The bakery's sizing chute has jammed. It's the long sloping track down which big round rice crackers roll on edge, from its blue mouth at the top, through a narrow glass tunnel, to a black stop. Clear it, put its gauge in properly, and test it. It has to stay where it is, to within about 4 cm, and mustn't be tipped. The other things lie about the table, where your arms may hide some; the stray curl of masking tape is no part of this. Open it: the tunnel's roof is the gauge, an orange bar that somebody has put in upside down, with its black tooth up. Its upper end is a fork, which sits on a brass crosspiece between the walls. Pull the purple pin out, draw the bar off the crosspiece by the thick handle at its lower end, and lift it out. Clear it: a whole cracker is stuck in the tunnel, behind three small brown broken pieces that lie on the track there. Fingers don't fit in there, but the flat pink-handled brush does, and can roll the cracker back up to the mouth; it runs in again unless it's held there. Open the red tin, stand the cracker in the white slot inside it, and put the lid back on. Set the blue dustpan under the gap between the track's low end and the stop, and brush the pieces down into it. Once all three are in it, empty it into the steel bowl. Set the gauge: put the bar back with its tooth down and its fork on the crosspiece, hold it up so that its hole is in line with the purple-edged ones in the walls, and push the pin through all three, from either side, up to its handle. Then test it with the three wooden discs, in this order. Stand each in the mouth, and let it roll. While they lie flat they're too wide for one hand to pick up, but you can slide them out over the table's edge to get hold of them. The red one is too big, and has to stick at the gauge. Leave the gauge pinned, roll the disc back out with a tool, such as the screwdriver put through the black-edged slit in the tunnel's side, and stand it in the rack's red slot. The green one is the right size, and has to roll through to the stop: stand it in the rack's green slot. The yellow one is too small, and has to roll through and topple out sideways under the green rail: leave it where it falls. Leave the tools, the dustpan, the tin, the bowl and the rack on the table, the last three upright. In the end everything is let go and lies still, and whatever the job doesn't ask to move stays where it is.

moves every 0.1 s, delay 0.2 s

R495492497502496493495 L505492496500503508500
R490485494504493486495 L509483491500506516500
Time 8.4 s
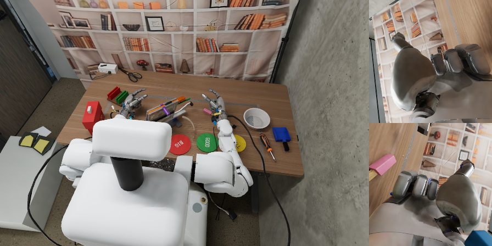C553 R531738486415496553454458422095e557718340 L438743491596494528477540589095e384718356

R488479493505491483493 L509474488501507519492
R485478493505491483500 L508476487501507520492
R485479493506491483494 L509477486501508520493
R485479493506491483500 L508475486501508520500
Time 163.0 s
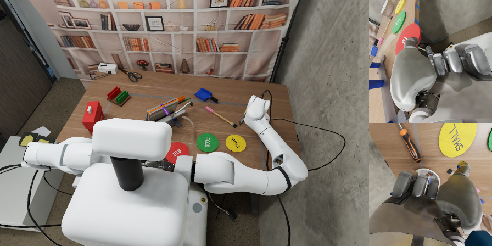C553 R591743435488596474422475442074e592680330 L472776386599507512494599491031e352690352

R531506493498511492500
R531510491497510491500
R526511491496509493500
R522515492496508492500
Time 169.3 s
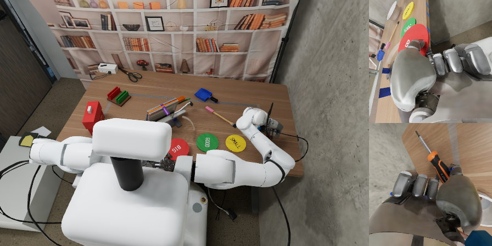C553 R619761420510591459403500476034e587687339 L481766393599507511494599492004e355692358

R501497503
R500497503
R500498502
R500498502
R501498502
R501498502
R501498502
R501498502
R501498502
R500498502
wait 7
R494494503495493499490 L498499496507499496499
R489488506490487498490 L496498491513497492499
R487484509488484497490 L492504481513496491499
R487484508488484497490 L491507477513496491499
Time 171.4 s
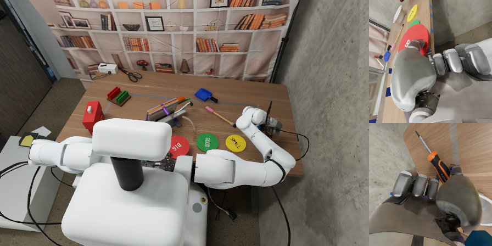C553 R617759421515588454405499467034e588685340 L481763394599499514501600504004e354693354

R485485508488484497490 L490505480513496491499
R485486508488484497490 L491504480513496492499
R484486508489483497490 L490501482514495492499
R483487507489482498490 L491499483514494492499
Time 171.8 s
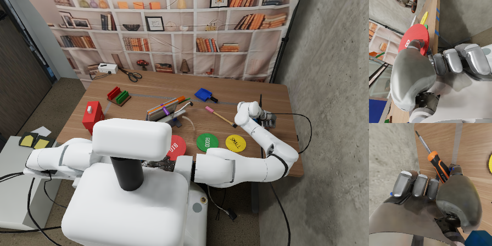C553 R612753425530578445415496448034e590679344 L477762390597483517512596527004e355698344

R481489506489482498490 L490497484514494493499
R480489507489482498490 L489494486515493494499
R479490506490482498490 L487490490515492495499
R479490506490482499490 L487488493515491495499
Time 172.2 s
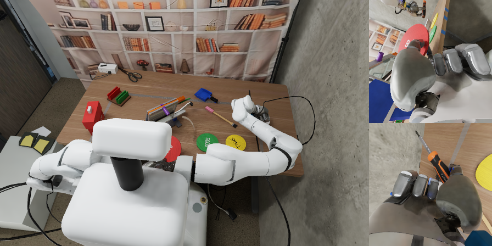C553 R604748427546568444430488429034e591672347 L472759386593468520518585550004e359705336

R478492505490482499490 L485486495515491496499
R478491506491482499490 L484484497515490498499
R476493505492481500490 L481481500515489500499
R475494505492481500490 L480478503514488501499e509506469
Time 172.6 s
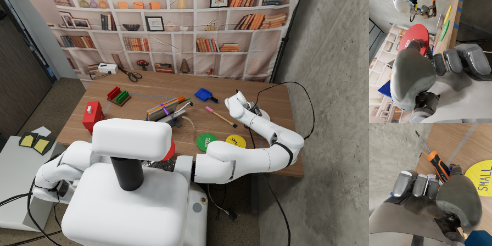C553 R596745429561560448450479416034e592668349 L465751385588459524514570570004e364711328

R474495505493481499490 L479477505513487504499e505501465
R473496506493481500490 L477477505511485506499
R482498504496488500490e500492505 L485488501505491503499
R483498503496488500490e500491505 L486486504505492504499
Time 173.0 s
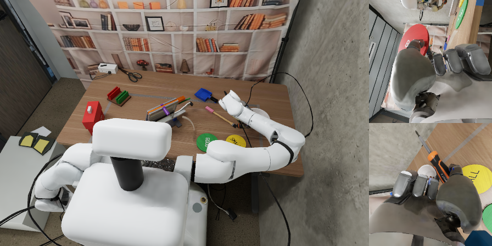C553 R586743431574555460473469409034e592665350 L457741388586458530497554584004e366712318

R478498502494484500490 L482479507508489508499e500491468
R483499502496489500490 L486483506506492506499e502493467
R482499503497488500490 L484487503503491507499
R476500503495484500490 L482483505505489511499
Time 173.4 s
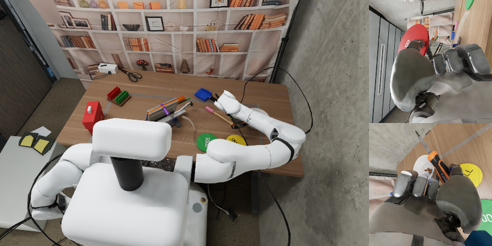C553 R579742432580552470489464407034e592663351 L452734392585461536483545588004e366710310

R469500502494480500490 L478476510506488513499
R469500503495480500490 L479478510505489514499e499483466
R470501502495480500490e498492508 L480480508504490515499e502481461
R469502501495480500490e498491509 L477483507503488516499
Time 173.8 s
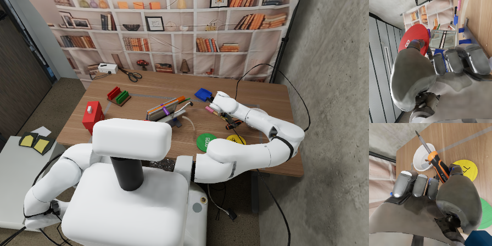C553 R569742433585550487511458410034e591662354 L445726396585474545464533587004e365705301

R470502500495480500490 L478485506502489516499
R470504499495480500490 L480484506502491516499e503481471
R470504499495480500490 L482486505501492517499e507481466
R470504499495480500490 L478489505500491517499
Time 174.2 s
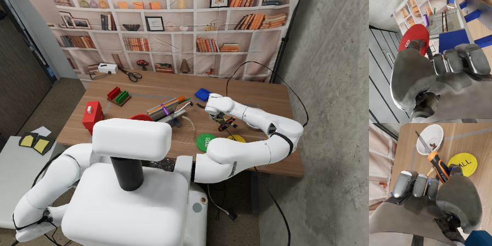C553 R557743433586550508535452420034e590660357 L438719400582491556446518582004e365698291

R471503499496480499490 L479490505500492517499
R471503499496480499490 L481490504500492518499e512482471
R471505498496479499490 L482491503499493518499e518483466
R472505498497480499490 L477493503498492518499
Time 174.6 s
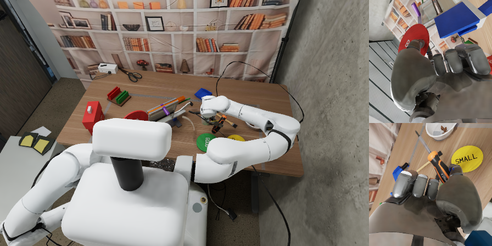C553 R545744433582550529555447436034e588660360 L431715402576511564435501576004e366691282

R473505496496480499490 L477494503498493518499
R472504496496480500490 L481493502498494518499e519485474
R475504496497480499490 L489496500499496511499e527494475
R476504496497480499490 L491499499499496502499
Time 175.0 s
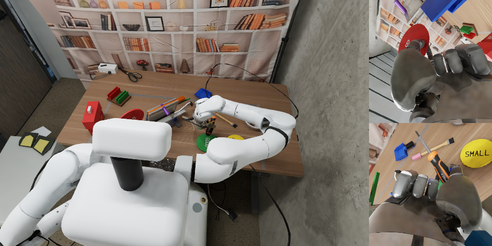C553 R533746432571551548570443457034e586660364 L424712404564532570431485571004e370686273

R475505494496480499490 L496501499
R476504494496480499490 Le516502491
R478504494497480499490 Le519503490
R479504494497480499490 L497501500
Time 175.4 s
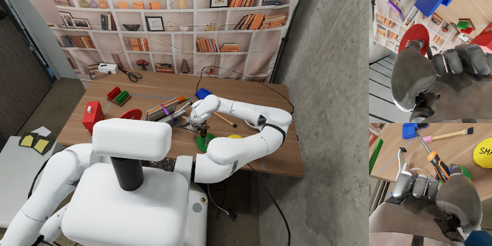C553 R524748430555553565578441481034e583659368 L422712404562533571429484569004e377685268

R479503493497480499490 L498501500
R479502493497480499490
R481501493497480499490 Le513502494
R481501492497480499490 Le515503494
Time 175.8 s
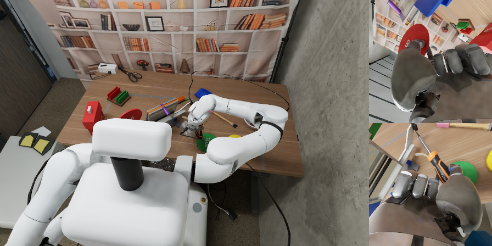C553 R516750428536554576579439506034e581659371 L421712404561533572429484568004e381685266

R482501492497480499490e495489507 L497501500
R482501490497480499490e496485507 L498501500
R485500494497484499490
R486501497497488499490
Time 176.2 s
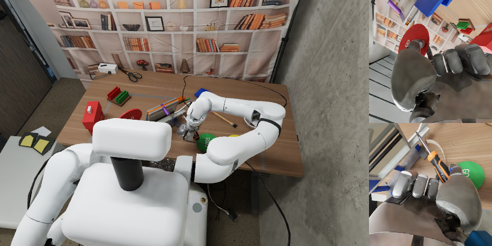C553 R508750426514556581573438530034e579657374 L421712404561533572429484568004e384686264

R492500500499494500490 Le508502497
R495501503 Le509502497
R495501505e493488508
R493500507e491486510
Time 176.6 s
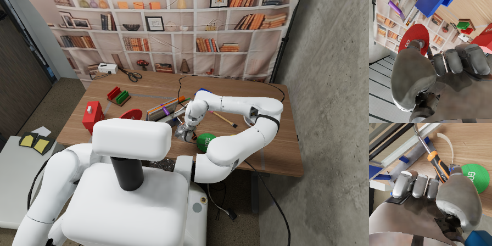C553 R505750425506558581569439539034e577654377 L422712404561533572429484568004e385686264

R497499508
R497500507
R495500505
R495500505
